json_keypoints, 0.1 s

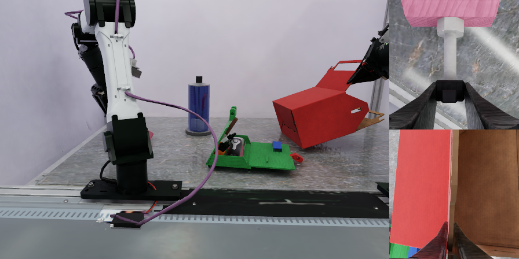R 320 -264 216, 82 32 -47, -2 -82 -58, 2. L 342 457 109, 30 -32 -90, -76 -65 -2, 22. Camera -551 157 300, 96 4 -26, 4 -100 0
{"right": {"points": [221.1, -302.2, 272.5, 320.2, -255.1, 222.6, 319.8, -273.4, 209.7]}, "left": {"points": [306.8, 494.7, 217.0, 326.4, 443.1, 108.4, 358.1, 469.9, 109.4]}}

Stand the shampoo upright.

{"right": {"points": [210.8, -297.9, 298.4, 315.0, -266.7, 246.7, 314.1, -284.6, 237.9]}, "left": {"points": [317.7, 486.6, 243.4, 329.2, 449.2, 129.5, 346.4, 459.3, 129.6]}}
